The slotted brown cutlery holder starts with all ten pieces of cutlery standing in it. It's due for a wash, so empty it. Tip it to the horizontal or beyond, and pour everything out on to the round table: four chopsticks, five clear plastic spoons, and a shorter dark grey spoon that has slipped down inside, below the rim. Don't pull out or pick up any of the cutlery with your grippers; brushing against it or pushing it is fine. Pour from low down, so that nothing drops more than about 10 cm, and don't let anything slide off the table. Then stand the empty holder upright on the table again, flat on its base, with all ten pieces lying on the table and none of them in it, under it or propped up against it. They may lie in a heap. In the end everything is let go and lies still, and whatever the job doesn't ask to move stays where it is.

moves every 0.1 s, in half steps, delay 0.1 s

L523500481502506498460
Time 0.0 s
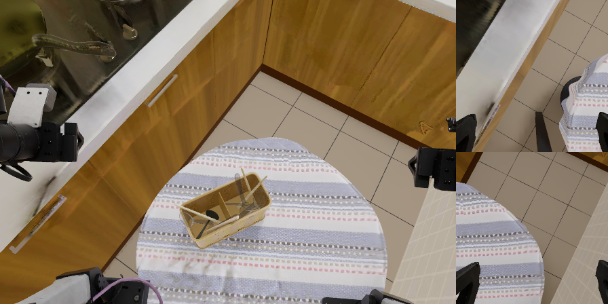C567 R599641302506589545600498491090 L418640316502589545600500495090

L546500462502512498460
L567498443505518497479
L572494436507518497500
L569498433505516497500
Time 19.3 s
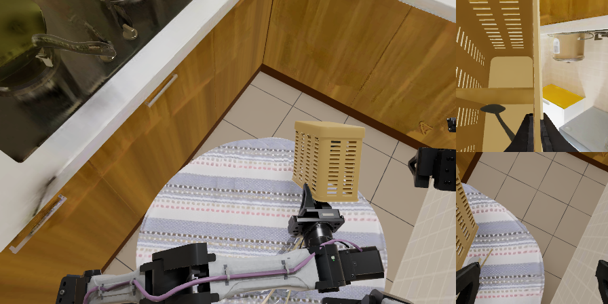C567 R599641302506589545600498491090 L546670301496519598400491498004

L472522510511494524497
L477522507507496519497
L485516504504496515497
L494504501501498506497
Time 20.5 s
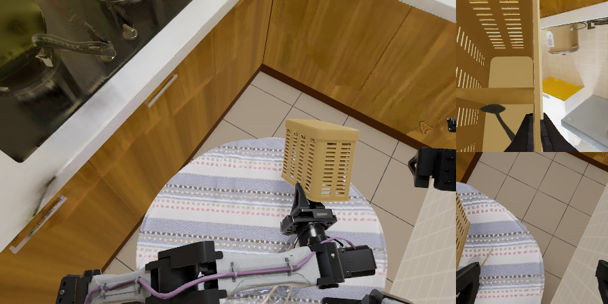C567 R599641302506589545600498491090 L542673302491514599402481494004

hold
L490498502488500488497
L481496507475498478497
L471498508462496468497
L466494509455494461497
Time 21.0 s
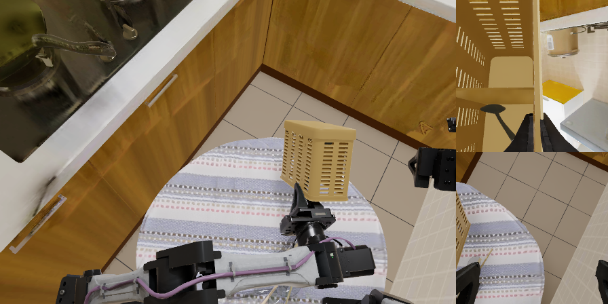C567 R599641302506589545600498491090 L541673303491520598401486494004

L463496507452490458497
L462502500449490460497
L463510492449488460497
L463514488447486462497
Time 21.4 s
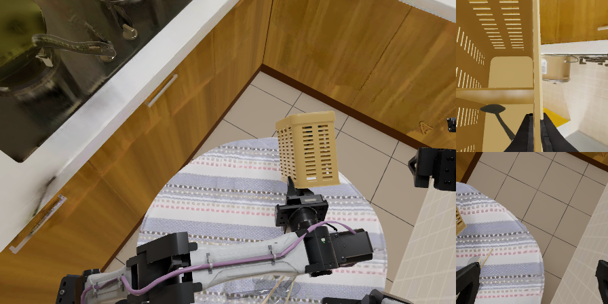C567 R599641302506589545600498491090 L536669305492539592401505489004

L464514482449484462497
L463512480447484462497
L463508476449482460497
L464504472449480460497
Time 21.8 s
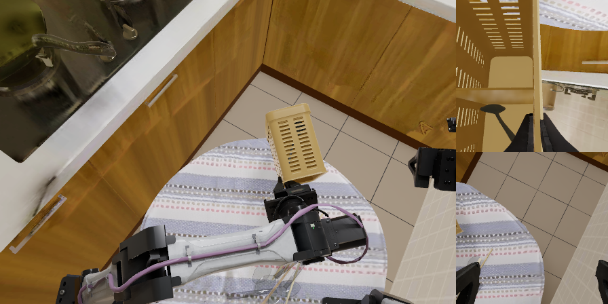C567 R599641302506589545600498491090 L530668305493558581404519478004

L466500471449478462497
L467502467449478462497
L469498463447476462497
L471490461449476462497
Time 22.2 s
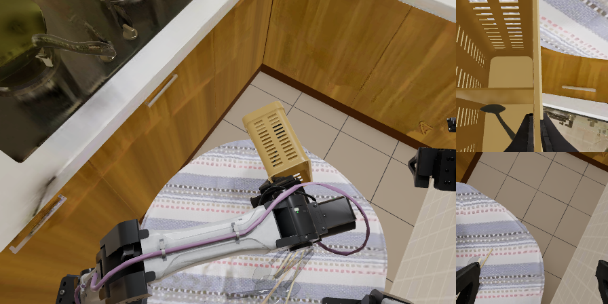C567 R599641302506589545600498491090 L525667303494571570411528464004

L474486458449474462497
L476484456449474462497
L481480455449472460497
L483476453449472460497
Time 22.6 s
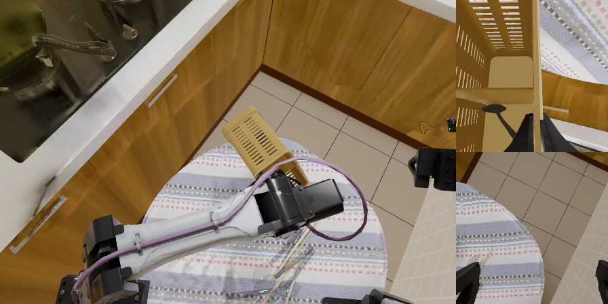C567 R599641302506589545600498491090 L519664300497585553424532443004

L485474451450472458497
L488476448449472460497
L488480446449472460497
L490486444449472462497
